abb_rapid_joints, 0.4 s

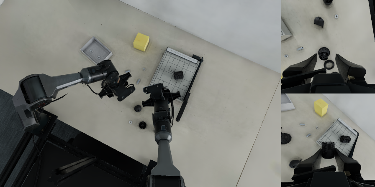R joints 25 90 -44 -12 9 -9, 352 -148 113, 59 21 -78, 61 -75 25, 36. L joints -40 114 -80 -10 61 83, 275 32 79, -10 -11 -99, -89 45 4, 54. Camera 130 -156 1101, 17 8 -98, 43 -90 0
T_ROB_R: MoveAbsJ [25.0,89.6,-43.7,-11.5,8.7,-8.7], vmax, fine, tool0;
T_ROB_R: g_MoveTo 36.3;
T_ROB_L: MoveAbsJ [-39.9,114.2,-80.4,-10.0,61.4,82.8], vmax, fine, tool0;
T_ROB_L: g_MoveTo 54.2;

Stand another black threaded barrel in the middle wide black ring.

T_ROB_R: MoveAbsJ [31.0,82.0,-30.0,-17.2,-8.6,-11.0], vmax, fine, tool0;
T_ROB_R: g_MoveTo 23.6;
T_ROB_L: MoveAbsJ [-35.5,112.4,-79.0,-23.4,62.5,74.7], vmax, fine, tool0;
T_ROB_L: g_MoveTo 54.1;
